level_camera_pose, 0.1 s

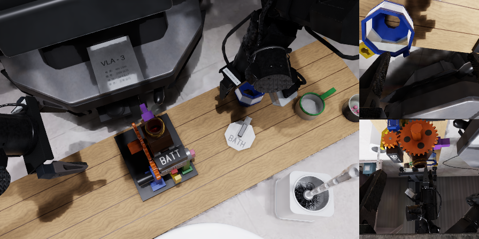R -180 534 170, 57 79 23, -40 2 92, 100. L 125 643 317, -8 99 -7, -78 -11 -62, 86. Camera 912, 0 94 35, 100 0 0
R455634292557579523460502592100 L531661329492599493422489438086

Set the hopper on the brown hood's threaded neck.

R455634292557579523460502592101 L539665334499600498410498457086
